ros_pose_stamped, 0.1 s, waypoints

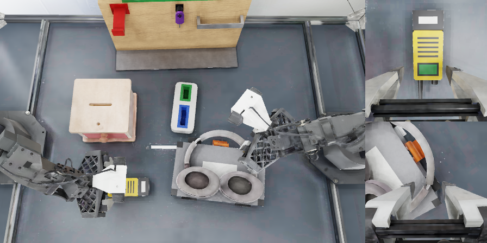R -6 -177 120, 17 25 -95, 79 -61 -2, 40. L -106 168 53, 1 -35 -94, -100 -3 -1, 62. Camera -163 -9 792, 30 -1 -96, 0 -100 1
right_pose: {position: {x: -0.0064, y: -0.1767, z: 0.1201}, orientation: {x: -0.888, y: -0.435, z: -0.131, w: 0.076}}
right_gripper: {position: 0.0400}
left_pose: {position: {x: -0.1061, y: 0.1676, z: 0.0535}, orientation: {x: 0.704, y: -0.687, z: 0.131, w: 0.124}}
left_gripper: {position: 0.0622}

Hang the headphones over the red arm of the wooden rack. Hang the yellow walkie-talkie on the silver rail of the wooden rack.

right_pose: {position: {x: -0.0063, y: -0.1728, z: 0.1152}, orientation: {x: -0.899, y: -0.416, z: -0.119, w: 0.063}}
right_gripper: {position: 0.0391}
left_pose: {position: {x: -0.1116, y: 0.1642, z: 0.0529}, orientation: {x: 0.704, y: -0.687, z: 0.127, w: 0.125}}
